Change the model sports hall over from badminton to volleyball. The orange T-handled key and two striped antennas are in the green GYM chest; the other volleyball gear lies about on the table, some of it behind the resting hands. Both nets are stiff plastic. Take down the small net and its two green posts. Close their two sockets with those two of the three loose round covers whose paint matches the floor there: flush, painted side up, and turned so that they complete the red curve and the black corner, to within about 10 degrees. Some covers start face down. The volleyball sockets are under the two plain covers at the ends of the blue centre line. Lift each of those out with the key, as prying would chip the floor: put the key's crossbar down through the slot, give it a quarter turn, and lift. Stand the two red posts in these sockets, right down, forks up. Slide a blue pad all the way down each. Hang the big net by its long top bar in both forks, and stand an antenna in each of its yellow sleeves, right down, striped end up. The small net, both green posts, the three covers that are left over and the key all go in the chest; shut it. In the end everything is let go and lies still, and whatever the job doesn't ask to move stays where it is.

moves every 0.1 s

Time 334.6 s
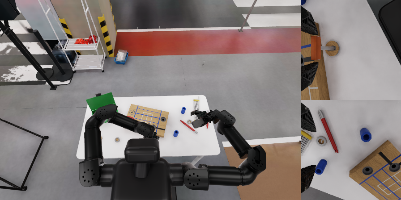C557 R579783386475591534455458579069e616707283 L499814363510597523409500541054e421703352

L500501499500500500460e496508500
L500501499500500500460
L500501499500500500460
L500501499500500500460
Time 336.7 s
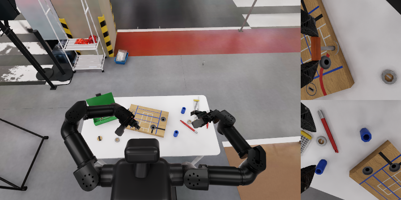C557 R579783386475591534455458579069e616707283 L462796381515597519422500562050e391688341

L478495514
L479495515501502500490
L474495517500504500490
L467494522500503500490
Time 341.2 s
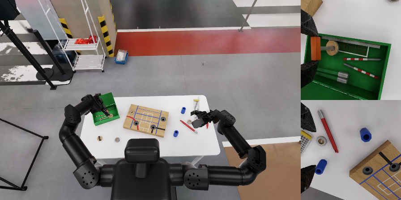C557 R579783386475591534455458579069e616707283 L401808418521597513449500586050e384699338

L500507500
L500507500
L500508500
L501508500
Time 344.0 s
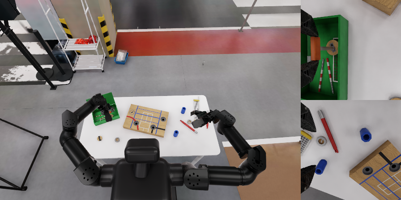C557 R579783386475591534455458579069e616707283 L401812419489597524408499460050e381710336

L500502497500481500490
L500502498500489500490
L501502498
L500501498
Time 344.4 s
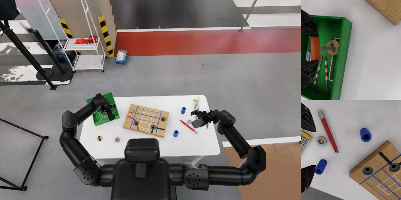C557 R579783386475591534455458579069e616707283 L401812419486596522414500448050e380711335

L500501498
L500501497
L500501497
L500501498
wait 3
L500501499500495500490
L500501500500490500490
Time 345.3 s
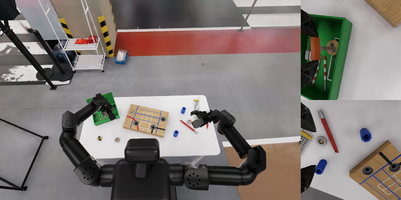C557 R579783386475591534455458579069e616707283 L401812419485597521417500444050e380711335

L501500500500489500490
L501500501500489500490
L502500501500489500490
L502500502500488500490
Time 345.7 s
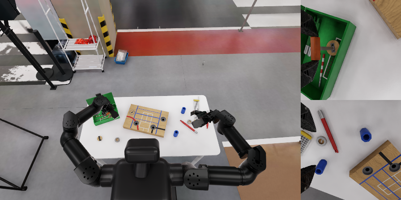C557 R579783386475591534455458579069e616707283 L400812419482597518428500430050e381712336

L502500502500488500490
L502500502500489500490
L502500502501494500490
L502500501
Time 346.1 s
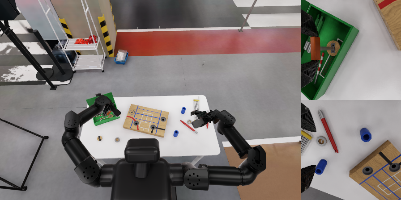C557 R579783386475591534455458579069e616707283 L400812419480597516438500422050e382713337

L502500501
hold
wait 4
L501500501500499500490
L501499502500498500490
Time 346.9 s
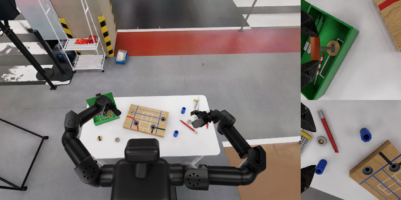C557 R579783386475591534455458579069e616707283 L401812419480597516438500421050e382713336

L501493501
L500488500
L497470503
L493454506
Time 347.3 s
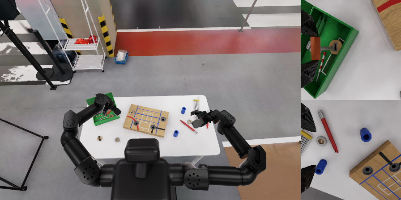C557 R579783386475591534455458579069e616707283 L401805418480597514439499421050e381711336

L495466508
L498486505
L498497500
L497497500
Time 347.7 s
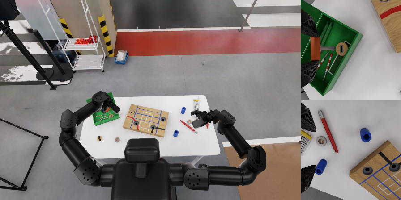C557 R579783386475591534455458579069e616707283 L401800420480597516438500421050e380708336

L497497501
L497497501
L498498501
L498499501
L498499500
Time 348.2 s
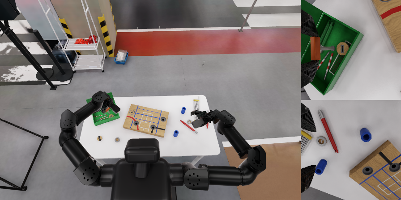C557 R579783386475591534455458579069e616707283 L400799420480597516439500421050e380708335

hold
hold
hold
hold
L515499503500502500490
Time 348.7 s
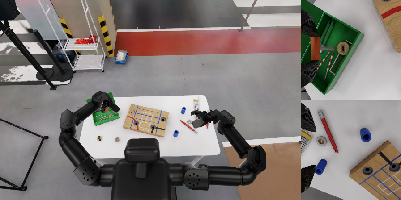C557 R579783386475591534455458579069e616707283 L401799420480597516439500421050e381708336

L530498505500504500490
L539497507500505500490
L538496506499506500490
L538496506499506499490
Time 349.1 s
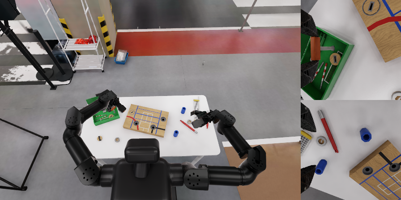C557 R579783386475591534455458579069e616707283 L415798422480597517433499426050e387708340

L536496507500505499490
L536497507500506500490
L537498506500506500490
L537498506500506499490
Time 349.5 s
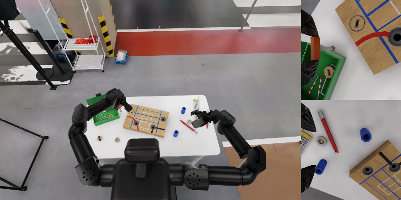C557 R579783386475591534455458579069e616707283 L429796425482597518427499431050e395708345

L537499506500507499490
L536500506500507500490
L533500506500506500490
L523500504500504500490
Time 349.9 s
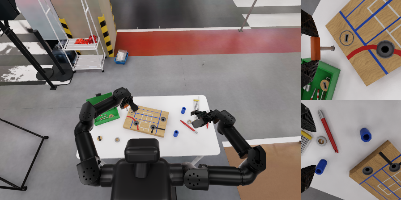C557 R579783386475591534455458579069e616707283 L442796427483597520422499438050e403708348

L517504503500505499490
L516507502500506499490
L514508502500504500490
L512507502500504500490
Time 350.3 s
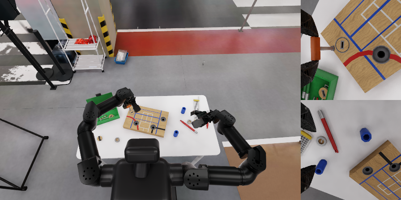C557 R579783386475591534455458579069e616707283 L448798428485597521418500443050e407709349

L510506501500503500490
L508505501500502500490
L508505501500503500490
L507505501
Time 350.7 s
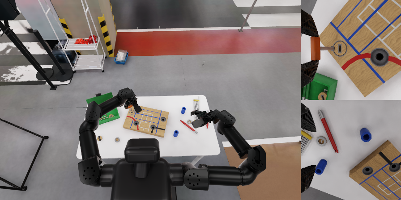C557 R579783386475591534455458579069e616707283 L451799428486597522416500446050e410710350

L508504500500502500490
L507504500
L504503500
L501502500
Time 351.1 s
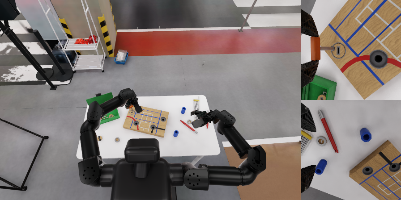C557 R579783386475591534455458579069e616707283 L452800428486597522415500447050e411710350

hold
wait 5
L499503498499502500490
L498505497
L496507497499501499490
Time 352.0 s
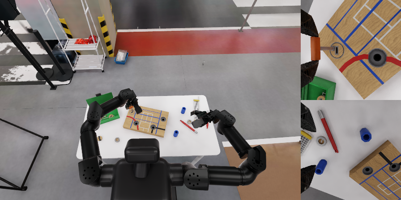C557 R579783386475591534455458579069e616707283 L453802428487597521414500449050e411711350

L495507496
L495508497
L498508499
L499506500
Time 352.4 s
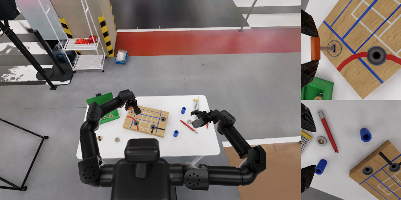C557 R579783386475591534455458579069e616707283 L451805427488597521414500449050e410712350

L499506500
L500507500
L500506500
L500503500
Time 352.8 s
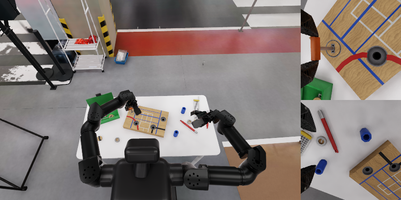C557 R579783386475591534455458579069e616707283 L451806427488597521414500449050e411713350

L500502499
L500502499
L500502499
L500502499
L500502499
L500502499
L500502499
L500502499
L500502499
L500502499
L500502499
L500502499
L500502499500509500490
L500502499500517500490
L500502499499519499490
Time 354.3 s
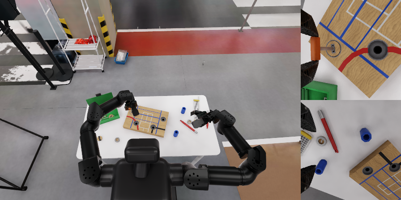C557 R579783386475591534455458579069e616707283 L451806427491597523407500464050e410712350

L500502499499519500490
L500502499500518500490
L501502499500518500490
L501502498499519500490
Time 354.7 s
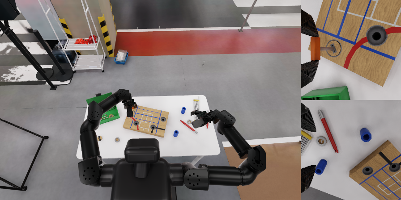C557 R579783386475591534455458579069e616707283 L452806428498597525400500492050e411709350

L501502498499519501490
L500502498499519501490
L500502498499519500490
L500502498500518500490
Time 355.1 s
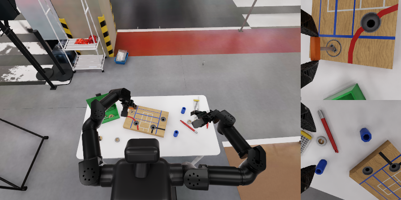C557 R579783386475591534455458579069e616707283 L452806428506597524402501520050e415707351

L500502498500518501490
L501502497499519501490
L500502497499519501490
L500502497499519501490
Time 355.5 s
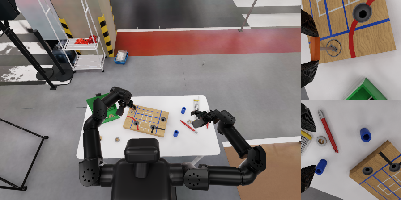C557 R579783386475591534455458579069e616707283 L452806428512597522412500547050e418704352

L500502497500519501490
L500502497500519501490e497498499
L499502497499519500490
L500502497499518500490
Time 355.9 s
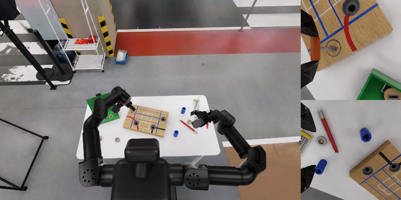C557 R579783386475591534455458579069e616707283 L453806427517597517429500570050e418703352

L499502497500518501490
L499502498500519501490
L499502498500519500490
L499502498500510500490
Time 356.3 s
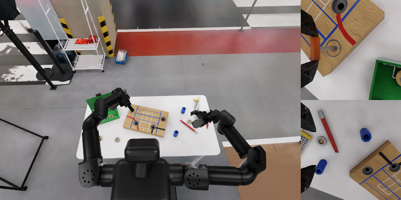C557 R579783386475591534455458579069e616707283 L453806427521597513449500586050e417701352

L498502499
L498495499
L498488499
L486478498500502500490
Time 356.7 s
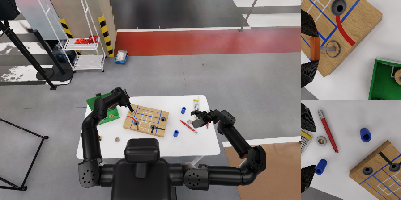C557 R579783386475591534455458579069e616707283 L452804426521597511451500587050e415699351

L473473497501504500490
L464479497501504500490
L465487495500504500490
L465491494500504500490
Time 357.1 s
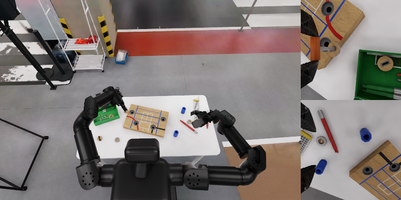C557 R579783386475591534455458579069e616707283 L439797424521597510457500590050e405693348

L476493497501503500490
L475493497501503500490
L471492495500505499490
L463491495500504500490
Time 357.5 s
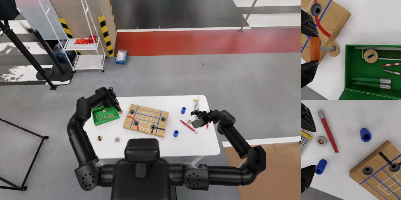C557 R579783386475591534455458579069e616707283 L427795422522597509462500593050e397691345

L475493497
L476495497501503499490
L470496495500505499490
L461496494500504500490
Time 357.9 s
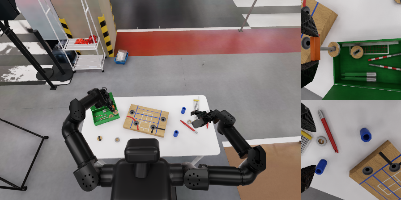C557 R579783386475591534455458579069e616707283 L415794420522597507468501595050e391690341

L475496498
L478505499501502500490
L476513497501504499490
L475515495
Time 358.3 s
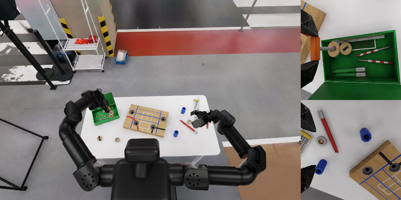C557 R579783386475591534455458579069e616707283 L405797419523597507473500596050e387692339

L487518498
L498518501
L501518501
L501513502
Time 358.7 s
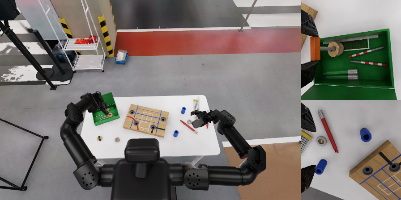C557 R579783386475591534455458579069e616707283 L403804418523597506473500596050e386697340

L501510502
L502508502
L502507502
L502506502
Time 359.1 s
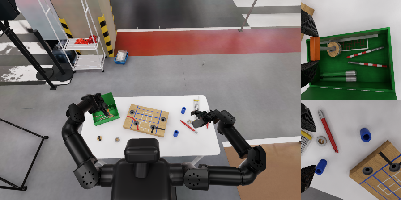C557 R579783386475591534455458579069e616707283 L403808418523597506473500596050e387700340

L502506503
L502504503
L502501502
L502500501
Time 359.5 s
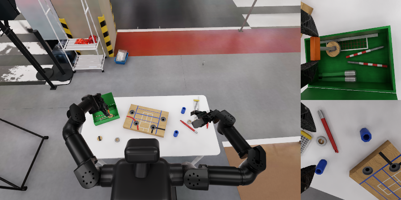C557 R579783386475591534455458579069e616707283 L403809418523597507473500596050e388701341

L502500501500493500490
L501500502500484500490
L502500501500482500490
L502500500501482500490
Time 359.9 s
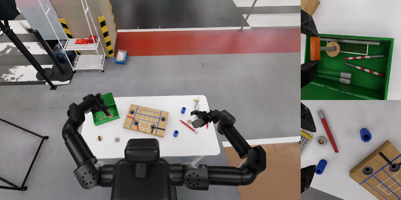C557 R579783386475591534455458579069e616707283 L403809419521597512452500588050e387699340

L501500500501481500490
L501500499500482499490
L501500499500482499490
L501500499500481500490e503497501
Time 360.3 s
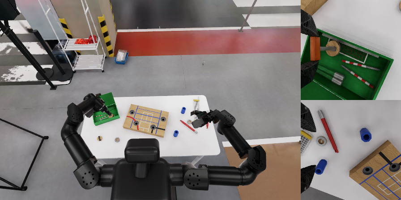C557 R579783386475591534455458579069e616707283 L403809419517597518429499570050e387698340

L502500499499481500490e503498502
L501500500499482500490
L500500501500482500490
L500500500501482500490
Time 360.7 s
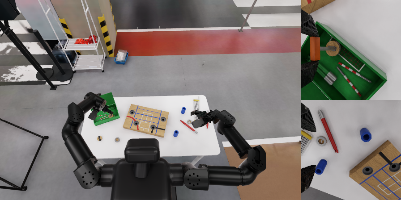C557 R579783386475591534455458579069e616707283 L403809419511597521412499548050e388699341

L499500500500481499490
L499500500500481499490
L499500501500481500490
L499500500500481500490
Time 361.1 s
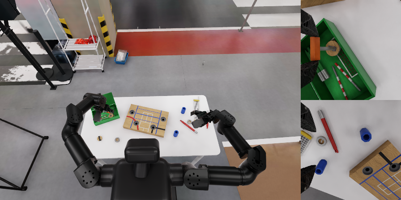C557 R579783386475591534455458579069e616707283 L403809419505597523402499521050e387701340

L499500500500481500490
L499500500500481499490
L499500500501481499490
L498500500501481500490
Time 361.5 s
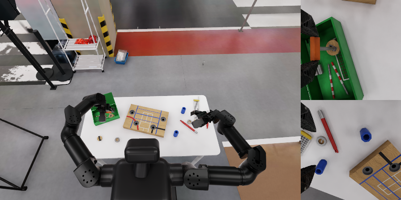C557 R579783386475591534455458579069e616707283 L402809419498597524400500493050e385703339

L499500499500481500490
L500500500500482499490
L500500500500490499490
hold
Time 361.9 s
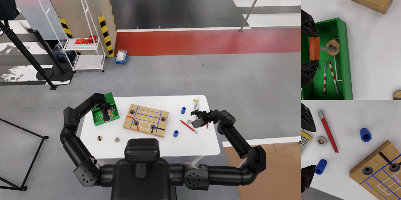C557 R579783386475591534455458579069e616707283 L402809420494597523404500474050e383705338

hold
hold
L500500499500494500490
L500501499500489500490
L500501500500488501490
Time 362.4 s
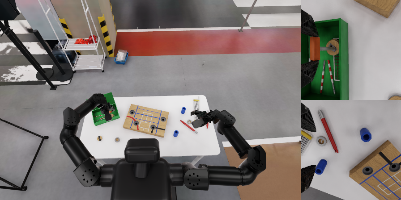C557 R579783386475591534455458579069e616707283 L402809420491597523407500463050e383705337

L500501499500488501490
L500501499500488500490
L500502499499488500490
L500502499499488500490
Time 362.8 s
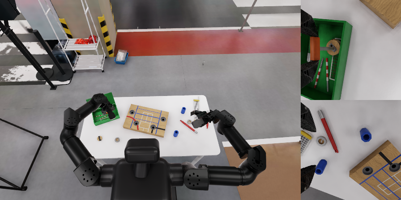C557 R579783386475591534455458579069e616707283 L402809420487597520415499447050e383707337

L500502498500488501490
L500502498500488501490
L500502498499488500490
L500502498499488500490
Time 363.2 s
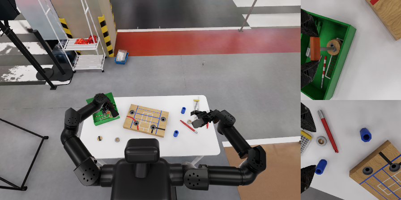C557 R579783386475591534455458579069e616707283 L402809420483597517427499432050e383708338

L500502498499488501490
L500502498499489501490
L501502498500489501490
L501502498500488501490
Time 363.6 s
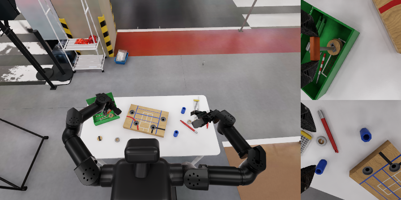C557 R579783386475591534455458579069e616707283 L401809420479597514440499420050e385709339

L501502498499488500490
L501502499499488500490
L502502500499488500490
L502502500499488501490
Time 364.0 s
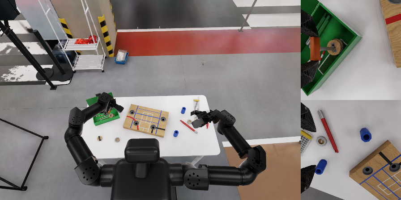C557 R579783386475591534455458579069e616707283 L401809420476597509456498410050e387710340

L502502500500488501490
L502502499500493500490
L502502499
L502502499
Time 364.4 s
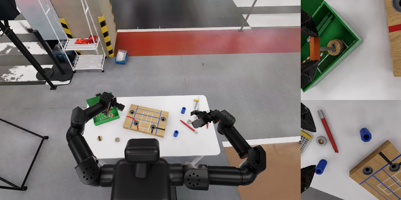C557 R579783386475591534455458579069e616707283 L401809420475597507464498407050e390711342

L502502499
L502502499
L502502499
L502502499
L502502499
L502502499
L502502499
L502502499
L502502499
L502502499
L502501499499496500490
L502501499499491500490
L502501500500489500490
L502501500500489500490
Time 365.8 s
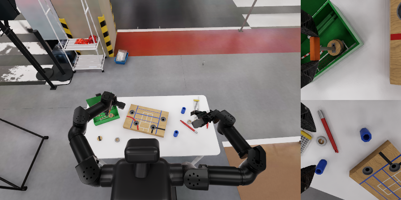C557 R579783386475591534455458579069e616707283 L401809420474597503477497403050e392712343

L502501500500494500490
hold
hold
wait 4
L501501501499498500490
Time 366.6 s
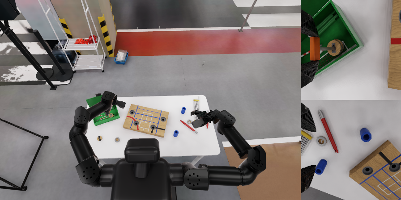C557 R579783386475591534455458579069e616707283 L401809420474597502481497402050e393712344

L502501501499496500490
L502495501
L501488500
L497470501
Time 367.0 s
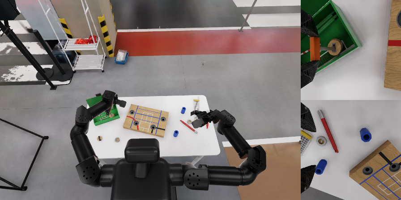C557 R579783386475591534455458579069e616707283 L402807419474597500483495402050e394712344

L492455503
L493468505
L497487504
L498497500
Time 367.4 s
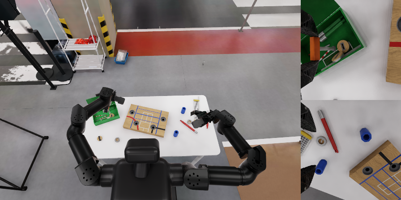C557 R579783386475591534455458579069e616707283 L401798420474597501483496401050e392707343

L498497500
L497497501
L497497501
L497498501
